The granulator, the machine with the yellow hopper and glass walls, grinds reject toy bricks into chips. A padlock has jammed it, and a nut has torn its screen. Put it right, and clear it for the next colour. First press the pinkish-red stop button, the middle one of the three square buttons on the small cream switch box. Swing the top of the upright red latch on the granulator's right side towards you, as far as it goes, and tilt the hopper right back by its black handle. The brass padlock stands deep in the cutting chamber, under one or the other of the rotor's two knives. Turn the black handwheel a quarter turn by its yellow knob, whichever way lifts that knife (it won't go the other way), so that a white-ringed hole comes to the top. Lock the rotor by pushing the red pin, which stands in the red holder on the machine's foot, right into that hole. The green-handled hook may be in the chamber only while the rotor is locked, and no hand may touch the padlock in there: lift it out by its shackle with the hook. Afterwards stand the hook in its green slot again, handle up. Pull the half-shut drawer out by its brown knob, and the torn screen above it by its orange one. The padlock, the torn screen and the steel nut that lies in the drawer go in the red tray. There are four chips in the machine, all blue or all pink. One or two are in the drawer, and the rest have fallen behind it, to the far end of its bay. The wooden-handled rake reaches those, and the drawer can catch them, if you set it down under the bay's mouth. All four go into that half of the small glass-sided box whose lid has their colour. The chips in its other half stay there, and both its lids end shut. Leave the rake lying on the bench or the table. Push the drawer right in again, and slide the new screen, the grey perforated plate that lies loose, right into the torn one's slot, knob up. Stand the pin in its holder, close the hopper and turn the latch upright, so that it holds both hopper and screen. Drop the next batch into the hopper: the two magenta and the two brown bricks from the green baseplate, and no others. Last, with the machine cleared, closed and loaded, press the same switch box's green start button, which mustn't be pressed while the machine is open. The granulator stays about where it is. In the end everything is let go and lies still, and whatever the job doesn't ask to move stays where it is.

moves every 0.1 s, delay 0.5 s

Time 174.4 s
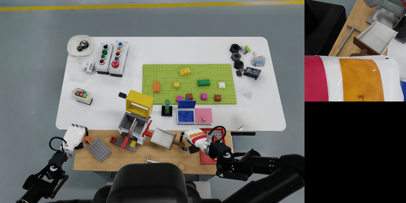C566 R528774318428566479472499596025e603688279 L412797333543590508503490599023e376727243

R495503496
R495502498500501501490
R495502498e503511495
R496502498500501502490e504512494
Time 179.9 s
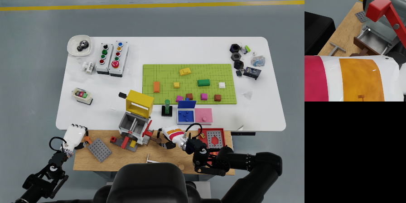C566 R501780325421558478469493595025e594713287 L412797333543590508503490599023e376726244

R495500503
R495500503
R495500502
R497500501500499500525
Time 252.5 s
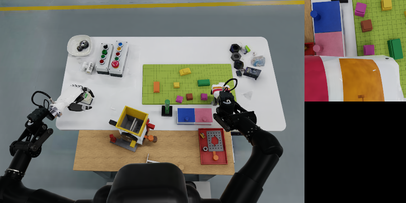C566 R569778379459591505510498600046e586691297 L427745360583555492514494599044e374714266

R510511505502500494500
R508509504502500495500
R506507504502500496500
R506506503501500497500
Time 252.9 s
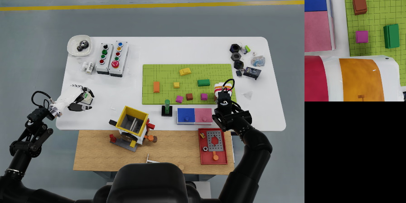C566 R576783384471595509509493599046e581697300 L427745360583555492514494599044e374714266

R505505502501500497500
R505505502501500497500
R505506502501500497500
R505505502
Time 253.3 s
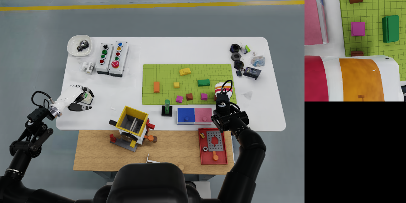C566 R579787386479597512508489599046e579701301 L427745360583555492514494599044e374714266

R502504501
hold
hold
hold
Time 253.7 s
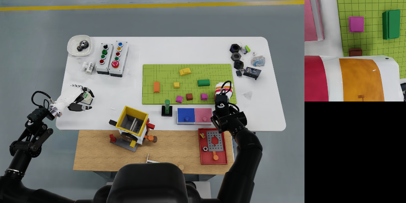C566 R581789387482597514507487599046e577703302 L427745360583555492514494599044e374714266

hold
hold
hold
hold
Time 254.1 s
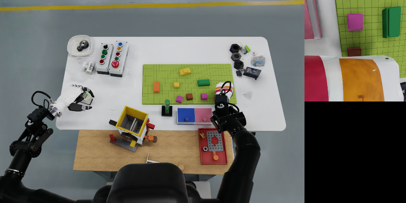C566 R582789388483598514507487599046e576705302 L427745360583555492514494599044e374714266

R499505501
R498509502
R496511502500501499500
R497508502
R497508500
R499507500
R499507500
R499507500
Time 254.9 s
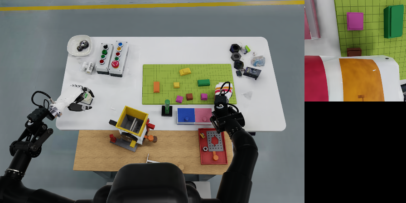C566 R582792388484598514507487599046e574707302 L427745360583555492514494599044e374714266

R499506500
R499503500500500501468
R500501500500501501468
R501500500500501500485
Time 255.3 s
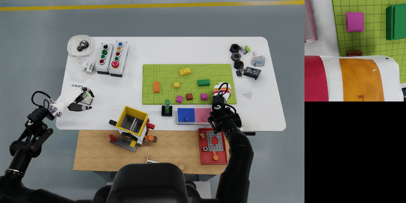C566 R581795389485598514508487599046e572710302 L427745360583555492514494599044e374714266

R501500500500500500491
R500500500500500500491
R500500500500500500491
hold
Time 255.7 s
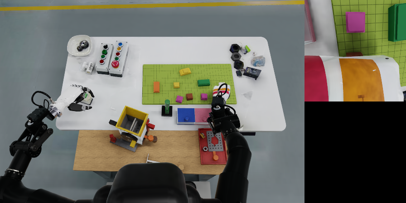C566 R581797389485598514508487599033e571712302 L427745360583555492514494599044e374714266

hold
hold
hold
R498486499
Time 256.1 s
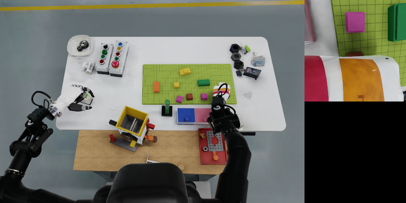C566 R581797389484598514508487599030e571711302 L427745360583555492514494599045e374714266

R496472499500499500490
R482462497499494502490
R469463492498489503490
R460464488499487503490
R459464487499486502490
R457465485499485502490
R458464485500485502490
R459466483500486502490
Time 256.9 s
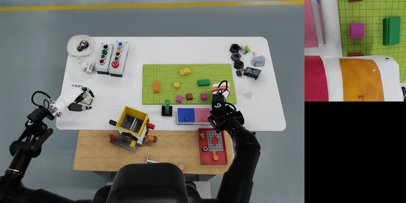C566 R576787387482598511503489599030e576701302 L427745360583555492514494599045e374714266

R458466483500486501490
R456466483500485501490
R455466484500485502490e503483494
R456467484500485502490e502486494
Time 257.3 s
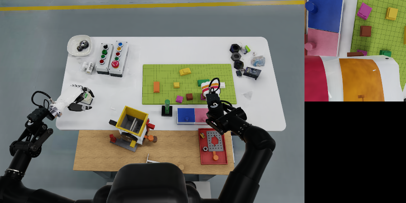C566 R558774381477597505483491598030e580688300 L427745360583555492514494599045e374714266

R456468483500485503490
R456468482500486503490
R456469481501486503490
R461473483501488503490
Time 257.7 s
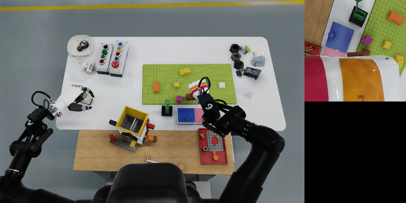C566 R541761374475597499463491593030e582678298 L427745360583555492514494599045e374714266

R467478485501490502490
R470481486501491502490
R481488491500494501490
R481489490500494501490
